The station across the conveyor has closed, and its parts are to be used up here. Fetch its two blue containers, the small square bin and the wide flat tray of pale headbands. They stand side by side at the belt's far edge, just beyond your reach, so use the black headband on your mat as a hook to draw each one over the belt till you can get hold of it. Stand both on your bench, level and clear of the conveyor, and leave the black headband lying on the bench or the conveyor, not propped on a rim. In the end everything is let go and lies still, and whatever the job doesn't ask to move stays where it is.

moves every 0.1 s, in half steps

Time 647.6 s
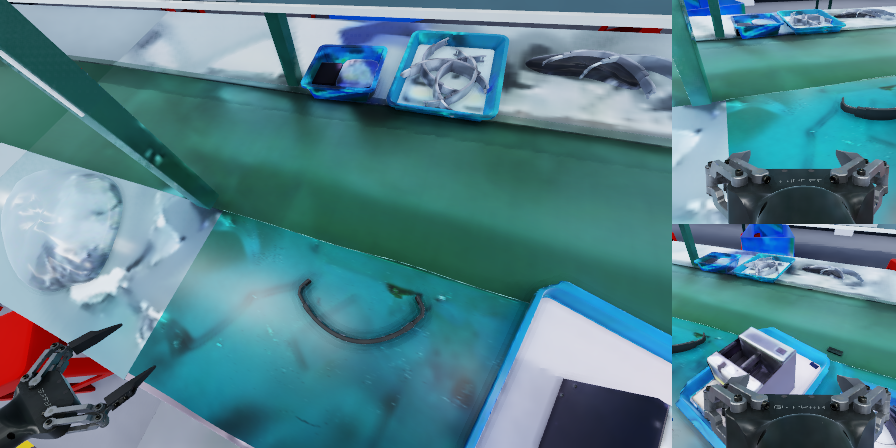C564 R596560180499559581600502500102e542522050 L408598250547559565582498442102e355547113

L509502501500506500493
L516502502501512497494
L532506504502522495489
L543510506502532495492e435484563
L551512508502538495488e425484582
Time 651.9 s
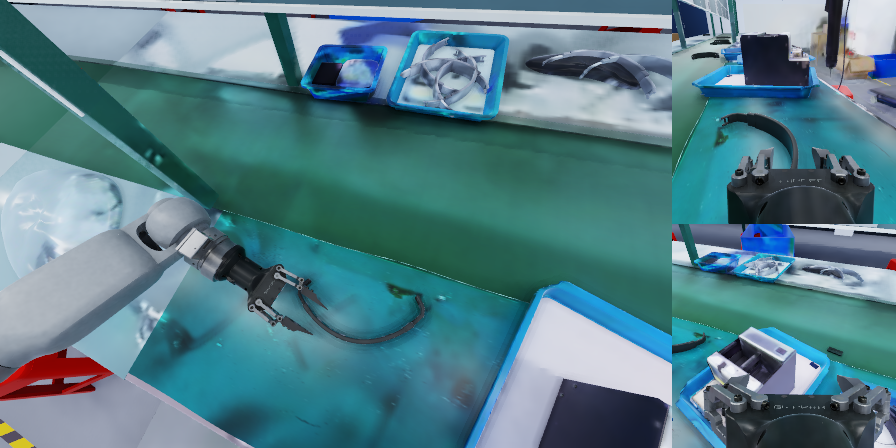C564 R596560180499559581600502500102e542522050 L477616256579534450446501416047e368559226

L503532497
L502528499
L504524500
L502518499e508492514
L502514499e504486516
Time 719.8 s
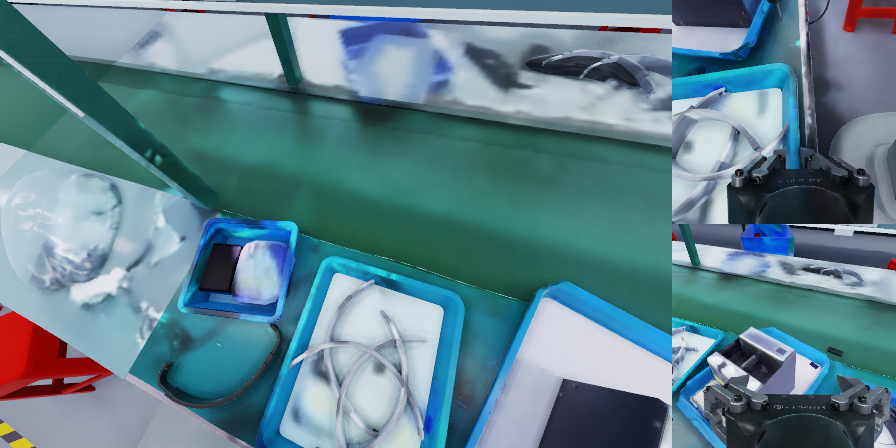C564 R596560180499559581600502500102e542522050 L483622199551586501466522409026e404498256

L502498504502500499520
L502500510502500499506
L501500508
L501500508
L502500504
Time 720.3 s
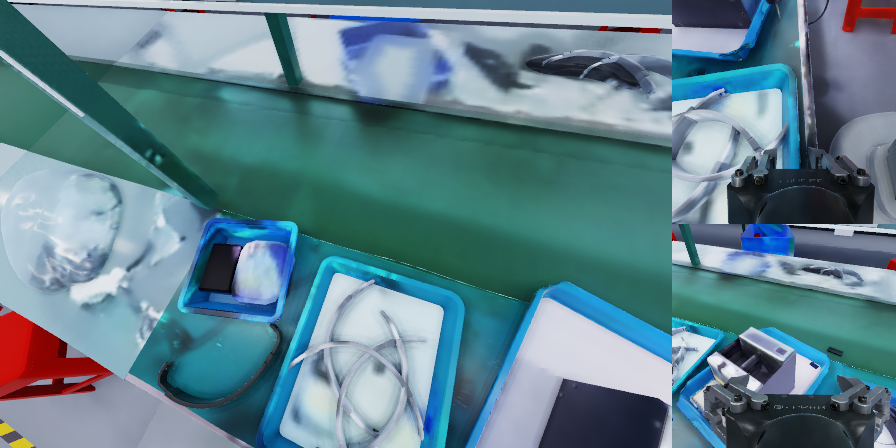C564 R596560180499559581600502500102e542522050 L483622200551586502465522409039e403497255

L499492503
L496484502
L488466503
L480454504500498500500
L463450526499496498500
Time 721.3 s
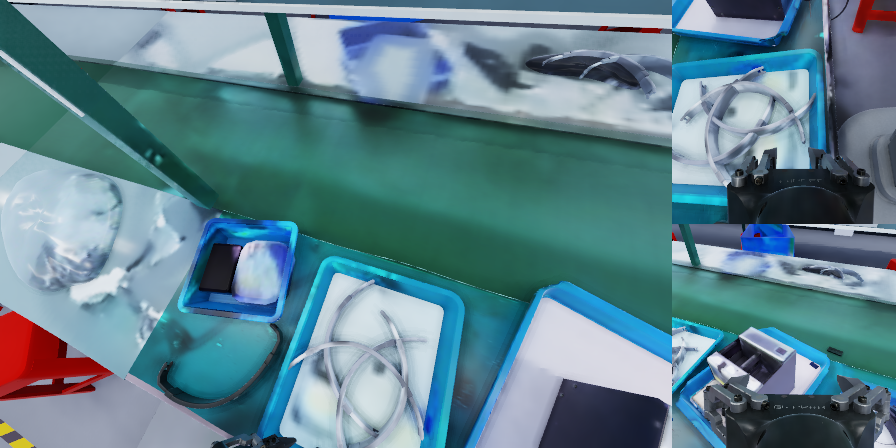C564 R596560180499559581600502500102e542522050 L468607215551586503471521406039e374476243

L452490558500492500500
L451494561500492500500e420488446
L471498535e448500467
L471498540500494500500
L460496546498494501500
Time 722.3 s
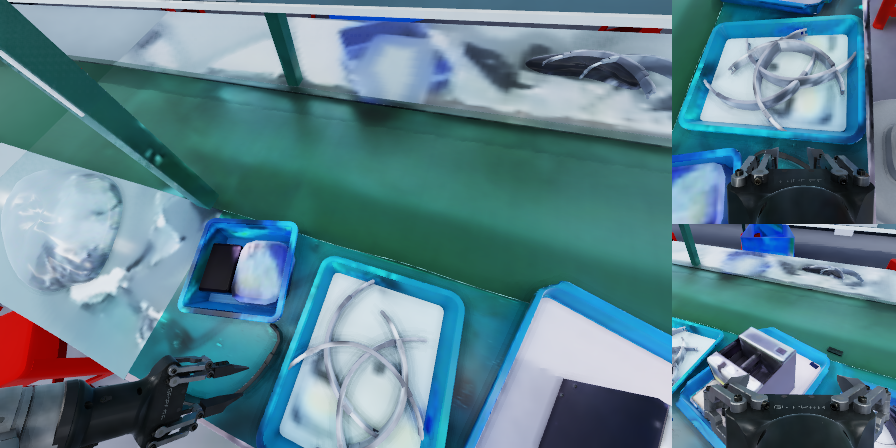C564 R596560180499559581600502500102e542522050 L449605237551586506481519404035e352469224

L449502561498492501500e469502467
L452504563500492500500
L452506558501494502500
L456506552500496500500
L462506545
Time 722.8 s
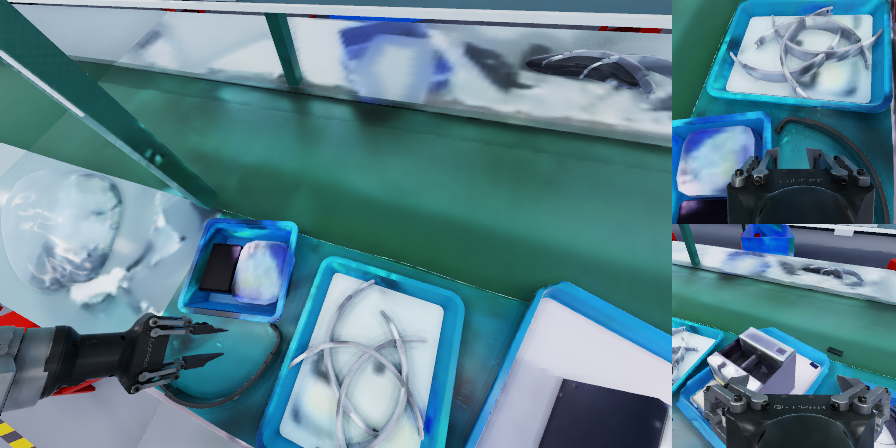C564 R596560180499559581600502500102e542522050 L438606250551585508485518403034e347469219

L466508540501496502500
L477504529e489510494
L482504520e488510492
L483504518
L485502517
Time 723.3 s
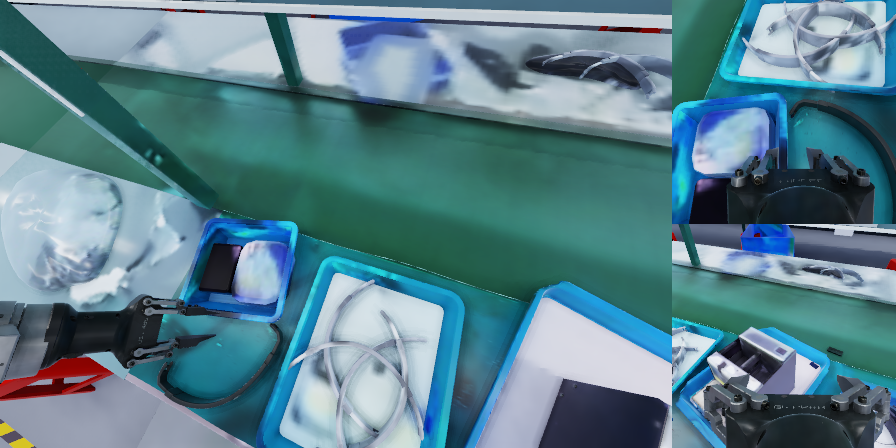C564 R596560180499559581600502500102e542522050 L433607256550586509487518403034e346471218

L488502513
L489502511
L492502507
L492502507
L492502507
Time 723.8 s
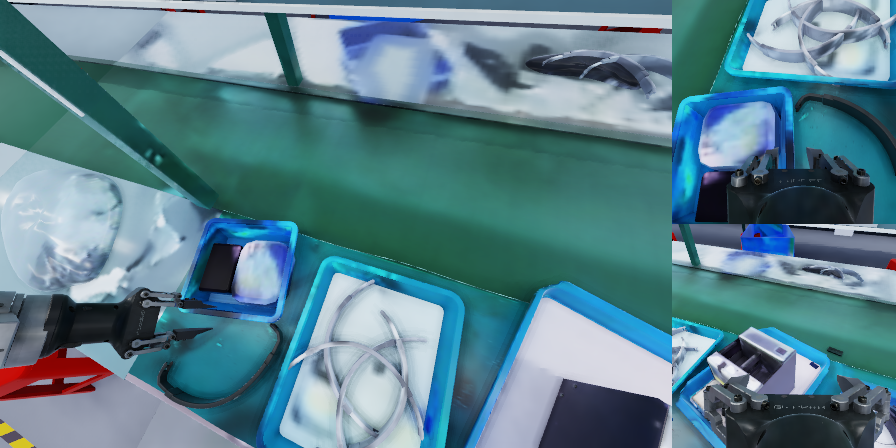C564 R596560180499559581600502500102e542522050 L431607259551586509487518403034e346471218

L492502507
L494502502
hold
hold
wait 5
L501510502
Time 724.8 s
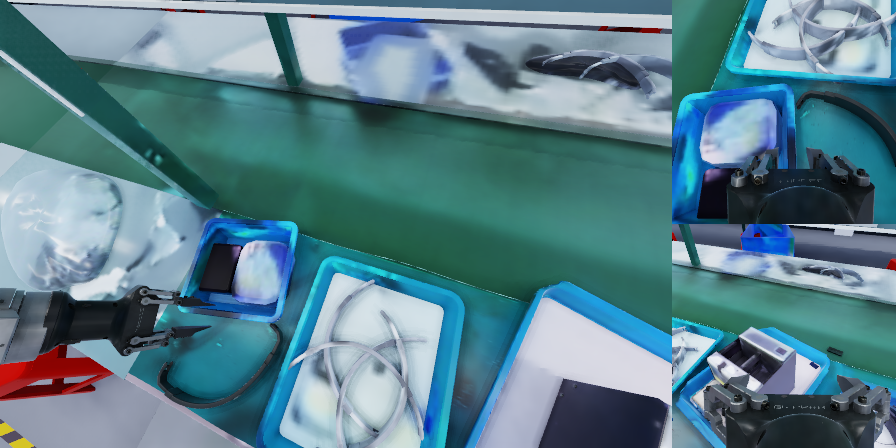C564 R596560180499559581600502500102e542522050 L430608259550586509487518403034e346472218

L501518502
L500532506
L502542510
L500542511
L500536511
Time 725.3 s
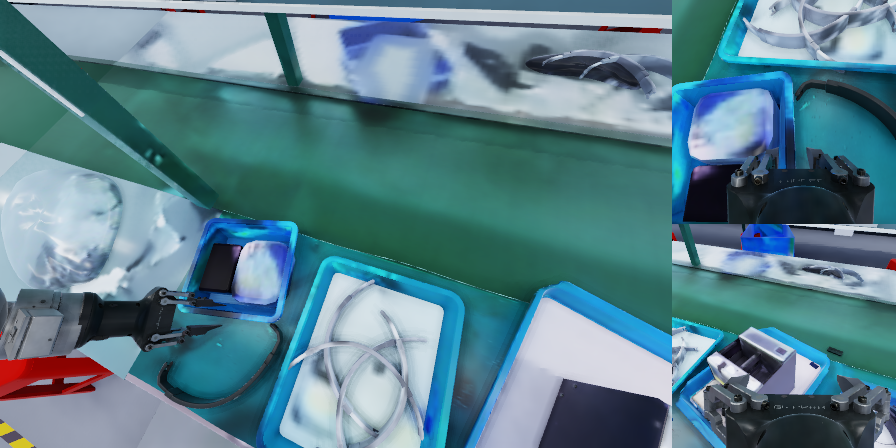C564 R596560180499559581600502500102e542522050 L430617260550586509487518402034e346478222

L502526510
L500516506e498520505
L502506506500498500465e496512500
L501502502500498500465
L503498501500500500477
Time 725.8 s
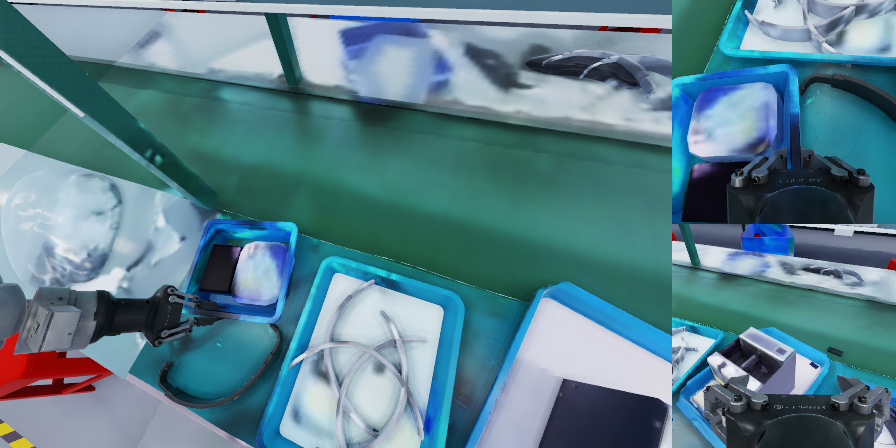C564 R596560180499559581600502500102e542522050 L430619262550586509488518402016e345481224

L501500497499500498485
L501500497499500498485
L501500497500500500485
L499498498
L497496499
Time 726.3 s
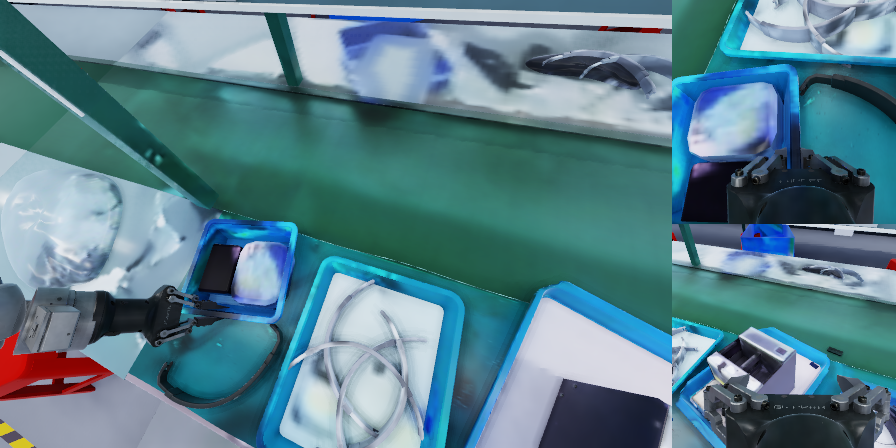C564 R596560180499559581600502500102e542522050 L430619262551586509488518402016e345481223

L487494499498506501490
L477492501498512501490
L468494502500516500490
L466498501500514500490
L471500503500512500490
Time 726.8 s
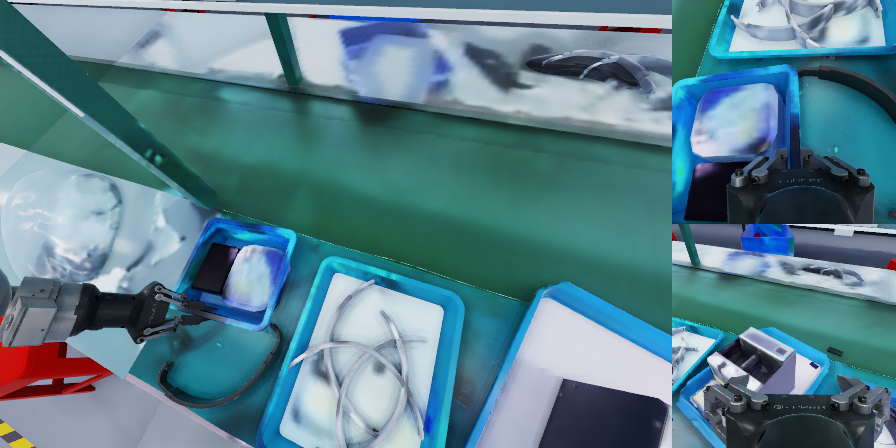C564 R596560180499559581600502500102e542522050 L425617261552585503476517404015e345479222

L475500502501510502490
L478502498501508502490
L479502496501508502490
L481502495499508503490
L483504494499506503490
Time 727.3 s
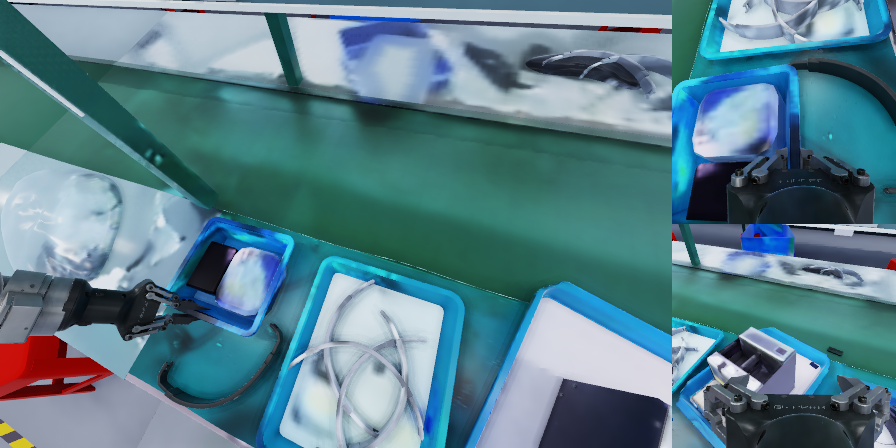C564 R596560180499559581600502500102e542522050 L421617261552585500469518407014e345478221

L484504492499506503490
L481504490498506501490
L485504491
L491506493
L493506494
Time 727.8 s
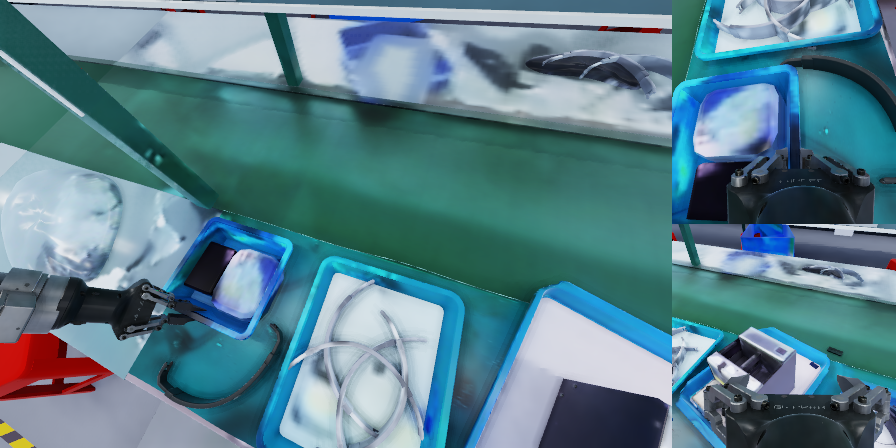C564 R596560180499559581600502500102e542522050 L419617261552585498466519408014e345478221

L493506494
L495506493
L495506493
L495504493
L495504493
L495504493
L496504495
L496502495
L497502497
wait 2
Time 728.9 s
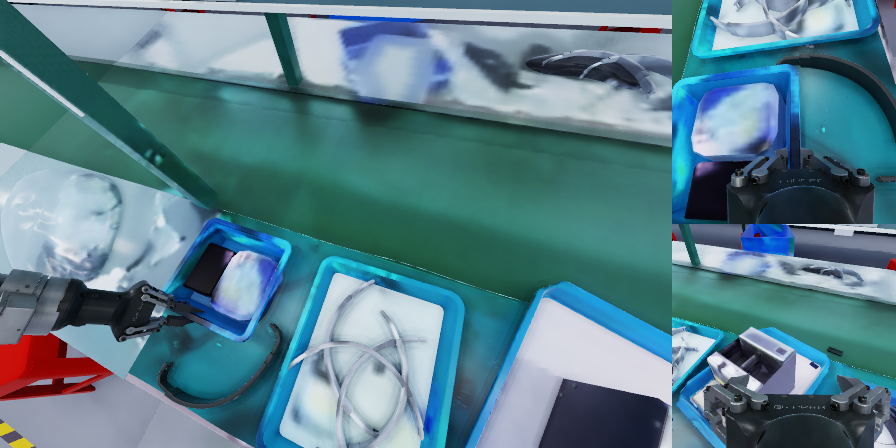C564 R596560180499559581600502500102e542522050 L419617260552586497466518408015e345478221

hold
L500500500500500500523
L500500500500500500523
L505496507502500499519
L512490514504500498506
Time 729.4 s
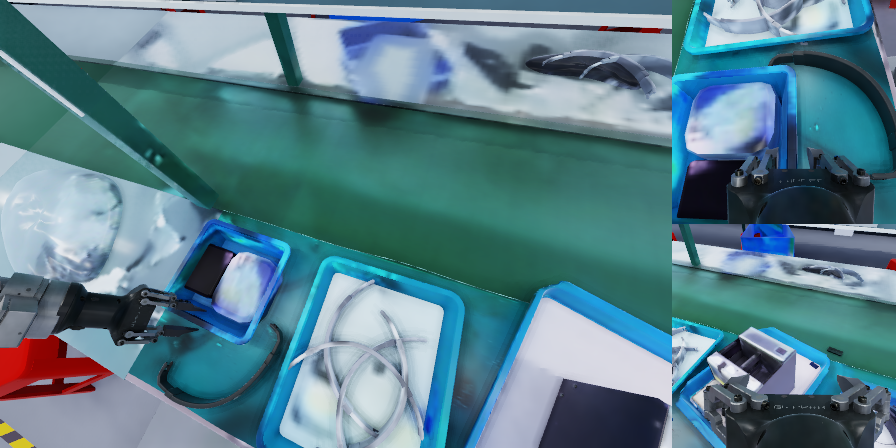C564 R596560180499559581600502500102e542522050 L417618259551586496466516408035e345478221

L510492513
L505496507
L502498504
L499490503
L496484502
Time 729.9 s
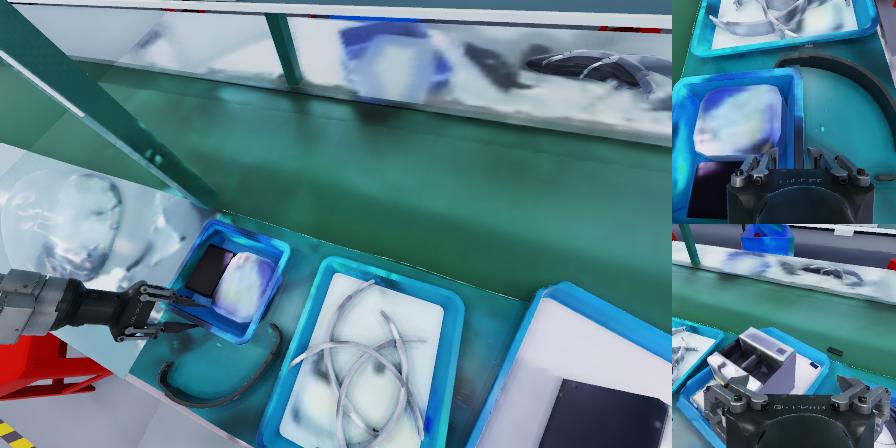C564 R596560180499559581600502500102e542522050 L418617260551586497466517408036e345476220

L492470497
L487460494
L480446497500502500518
L473438498500500500518
L466432501500500500520
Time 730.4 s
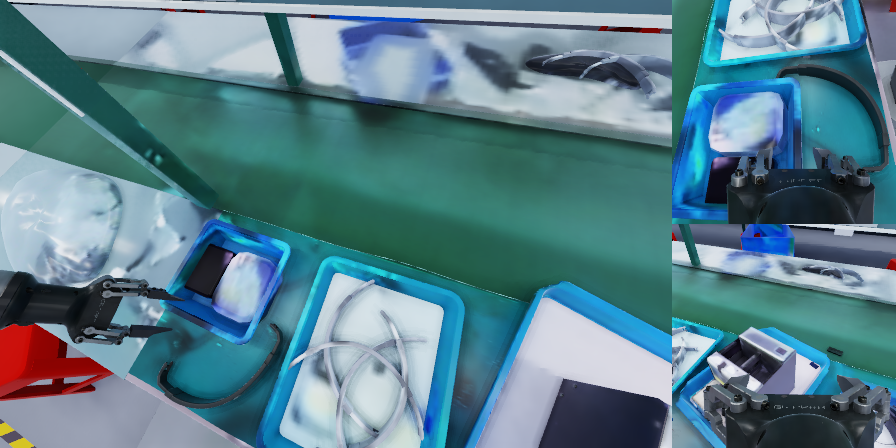C564 R596560180499559581600502500102e542522050 L413604260551586497466517408053e346467214

L461428499500500500511
L468446502500500500506
L478464500e500476472
L488484498e496492484
L494494502
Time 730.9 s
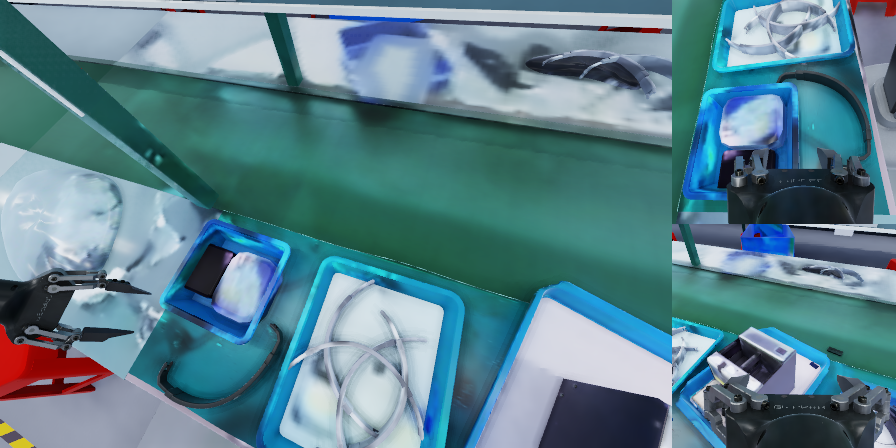C564 R596560180499559581600502500102e542522050 L408594260552586497466517408060e347458208

hold
hold
hold
hold
hold
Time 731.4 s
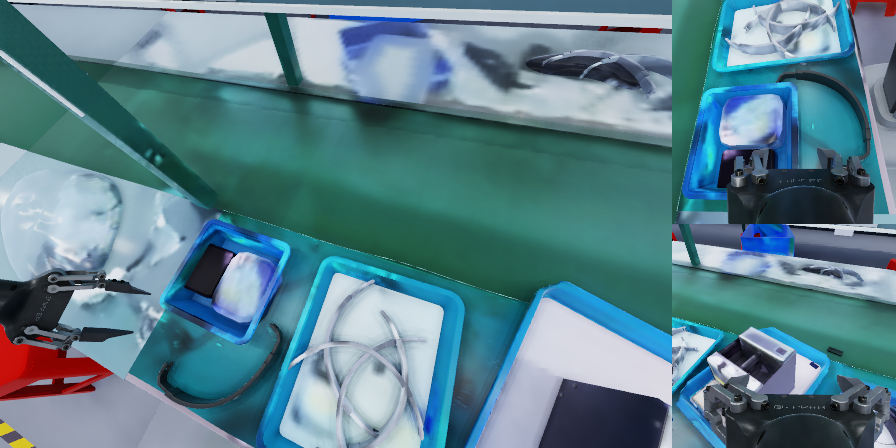C564 R596560180499559581600502500102e542522050 L408594260552586497466517408060e347458208

hold
hold
hold
hold
hold
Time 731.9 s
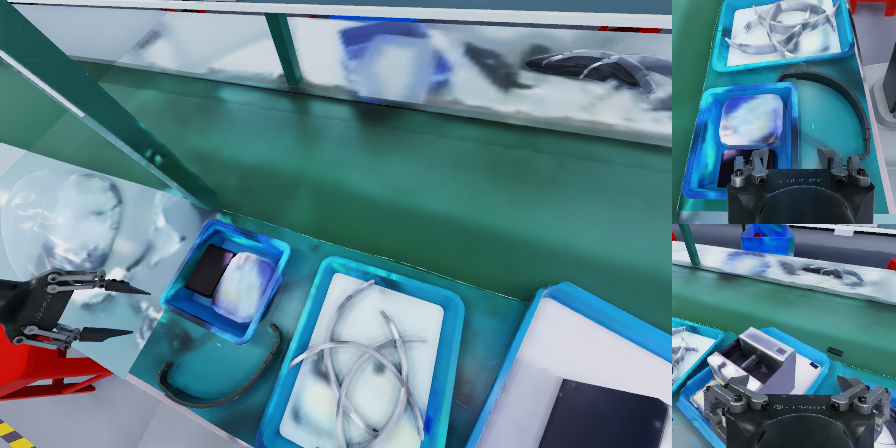C564 R596560180499559581600502500102e542522050 L408594260552586497466517408060e347458208

hold
hold
hold
hold
hold
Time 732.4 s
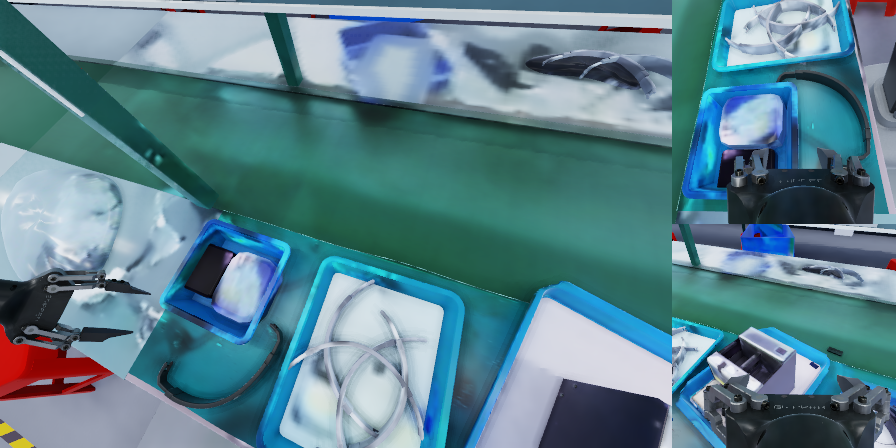C564 R596560180499559581600502500102e542522050 L408594260552586497466517408060e347458208

done
